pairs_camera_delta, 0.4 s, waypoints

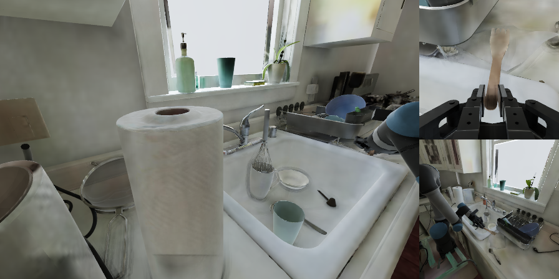R 569 36 585, 49 27 83, 80 24 -55, 15. Camera 521, -2 -93 -38

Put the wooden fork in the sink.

position x=-137 y=+61 z=-16 rotation rx=+0.8 ry=+4.0 rz=-3.1 grip=-15
